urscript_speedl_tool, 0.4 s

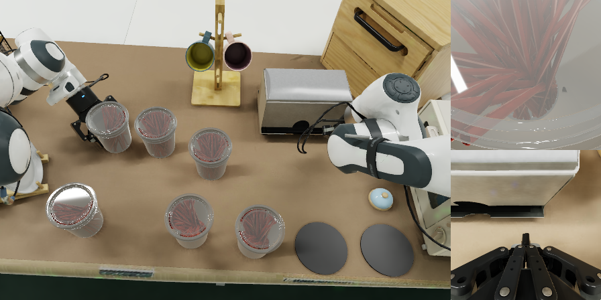R 344 787 533, 0 95 30, 100 0 1, 0. L -301 843 561, 55 71 -44, -64 2 -77, 85. Camera 857, 3 85 53, 100 -4 0

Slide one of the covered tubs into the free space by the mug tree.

speedl(in_tool([0.000, 0.000, 0.000, 0.00, 0.00, 0.00]), a=5) # right
rq_move(255) # right
speedl(in_tool([-0.010, -0.014, -0.010, 0.10, 0.00, -0.09]), a=5) # left
rq_move(124) # left
